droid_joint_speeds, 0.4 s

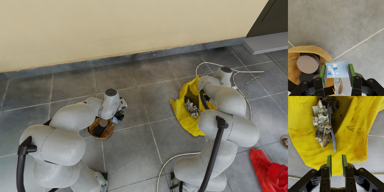R joints -16 10 -6 -117 1 126 -43, 538 -520 200, 0 0 -100, 38 -93 0, 25. L joints -44 -6 27 -148 7 141 -2, 412 181 130, -1 4 -100, -35 -94 -3, 48. Camera -128 4 1224, 57 -3 -82, -1 -100 3

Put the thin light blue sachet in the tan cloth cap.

[0.00, 0.00, 0.00, 0.00, 0.00, 0.00, 0.00, 0.72, 0.18, -0.20, 0.11, -0.16, 0.20, -0.03, 0.13, 0.91]
